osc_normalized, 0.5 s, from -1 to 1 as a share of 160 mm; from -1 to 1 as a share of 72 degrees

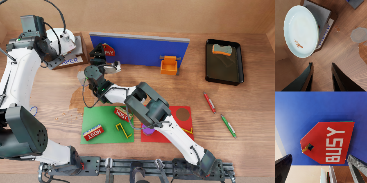R 487 171 138, 100 -4 1, 1 2 -100, 94. L 403 338 217, 53 18 -83, -62 -59 -52, 32. Camera -47 1 799, 45 0 -89, 1 -100 1

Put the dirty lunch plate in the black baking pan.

[-0.389, -0.234, 0.196, -0.060, 0.103, 0.133, -1.00, 0.153, -0.002, -0.057, 0.041, 0.059, -0.063, 0.33]
